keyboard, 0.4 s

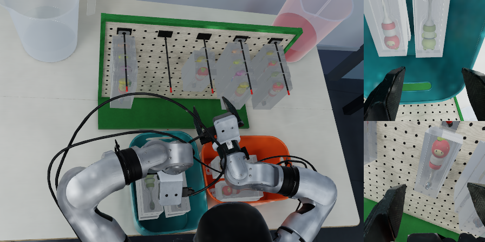R 231 703 367, -32 9 94, 90 -28 33, 67. L 128 795 232, -7 99 11, -99 -6 -12, 60. Camera 978, 21 89 41, 97 -23 0

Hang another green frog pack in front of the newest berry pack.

R> d32 f16 s19 k8 q13 l17 L> a4 w2 x1
